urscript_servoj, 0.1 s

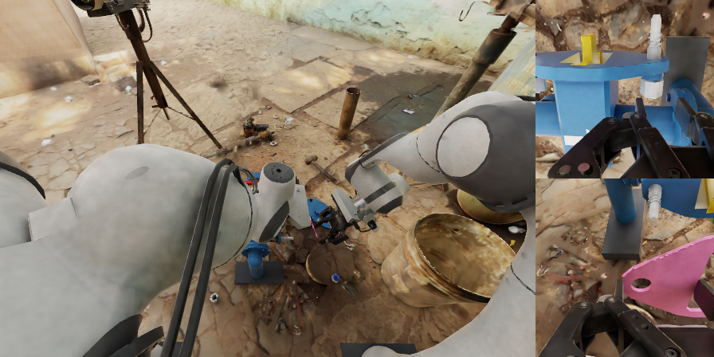R joints -5 31 0 -133 55 124 31, 404 -198 178, -23 71 -67, 97 15 -17, 70. L joints -86 21 42 -137 -20 153 -122, 384 -19 245, 7 4 -100, -100 -4 -7, 36. Camera 60 -12 919, 64 1 -76, 1 -100 -1
servoj([-0.0811, 0.5327, 0.0000, -2.3174, 0.9577, 2.1582, 0.5463]) # right
rq_move(52) # right
servoj([-1.5068, 0.3713, 0.7336, -2.3904, -0.3533, 2.6712, -2.1343]) # left
rq_move(151) # left

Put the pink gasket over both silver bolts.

servoj([-0.1659, 0.6141, 0.0674, -2.3053, 1.1503, 2.1008, 0.3453]) # right
rq_move(167) # right
rq_move(150) # left
